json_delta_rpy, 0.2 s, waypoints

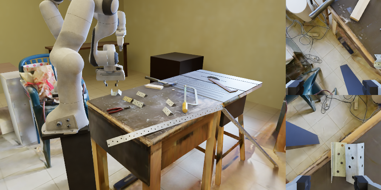R 266 121 74, -1 0 -100, 96 -28 -1, 55. L 404 370 290, -1 1 -100, -28 -96 0, 77. Camera 42 -1251 521, 30 88 -36, 95 -32 0

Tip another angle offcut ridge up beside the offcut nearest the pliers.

{"right": {"position": {"x": 0.2, "y": 5.8, "z": -2.3}, "grip": 0.28}, "left": {"grip": 1.00}}
